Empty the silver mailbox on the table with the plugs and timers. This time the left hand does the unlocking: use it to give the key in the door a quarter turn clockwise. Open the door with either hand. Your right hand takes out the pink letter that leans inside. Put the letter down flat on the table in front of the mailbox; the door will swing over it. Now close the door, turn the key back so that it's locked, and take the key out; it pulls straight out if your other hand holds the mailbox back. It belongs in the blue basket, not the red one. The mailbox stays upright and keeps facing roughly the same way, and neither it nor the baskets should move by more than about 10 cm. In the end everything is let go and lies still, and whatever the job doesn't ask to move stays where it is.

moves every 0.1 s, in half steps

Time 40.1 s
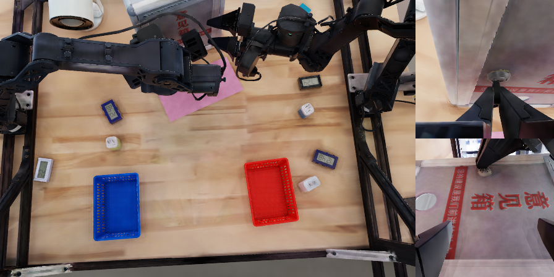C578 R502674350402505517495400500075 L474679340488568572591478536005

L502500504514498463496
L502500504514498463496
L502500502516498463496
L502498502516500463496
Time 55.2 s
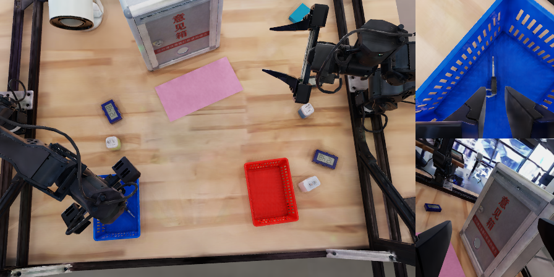C578 R532652326401505516511450586076 L447699252529591471429501430016

L481424515
L473422520
L466422524
L464420526
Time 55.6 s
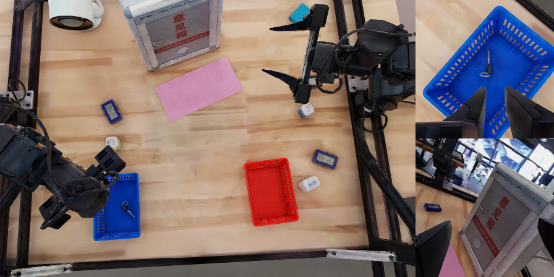C578 R532652326401505516511450586076 L442683256530591471429501430016

L479450515
L494484506
hold
hold
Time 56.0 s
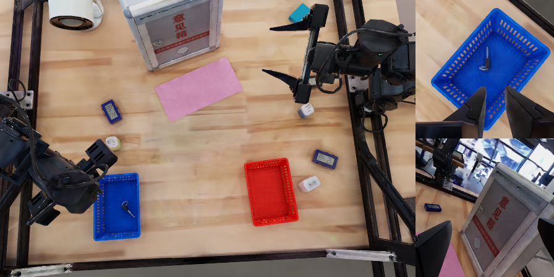C578 R532652326401505516511450586076 L440679258530591471429501430016

hold
hold
hold
hold
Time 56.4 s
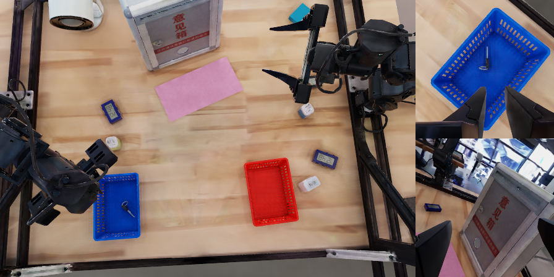C578 R532652326401505516511450586076 L440679258530591471429501430016

hold
hold
hold
hold
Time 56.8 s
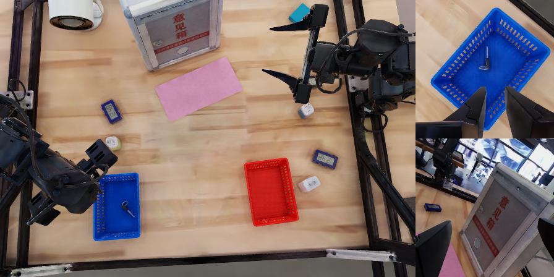C578 R532652326401505516511450586076 L440679258530591471429501430016

hold
hold
hold
hold
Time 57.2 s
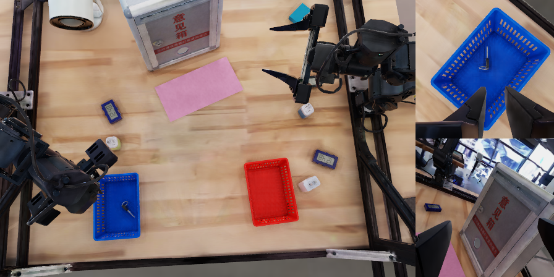C578 R532652326401505516511450586076 L440679258530591471429501430016

done
